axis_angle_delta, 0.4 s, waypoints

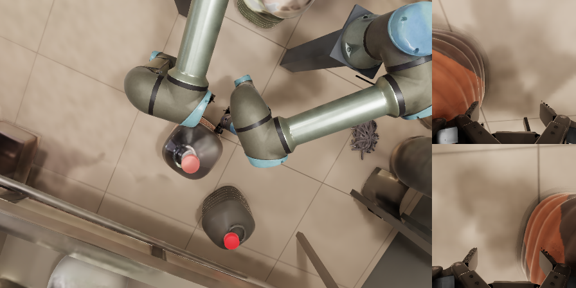R -444 -75 127, -11 20 -97, -98 11 13, 87. L -421 9 169, -10 -41 -90, 98 -17 -4, 87. Camera -314 85 1531, -18 -14 -97, 43 -90 5

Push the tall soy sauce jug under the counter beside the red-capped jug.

right position: -0.3 0.1 0.2; rotation: -0.53 0.85 0.04 0.2; gripper: 8.8
left position: 0.0 0.1 0.3; rotation: 0.21 -0.96 0.20 0.4; gripper: 8.7
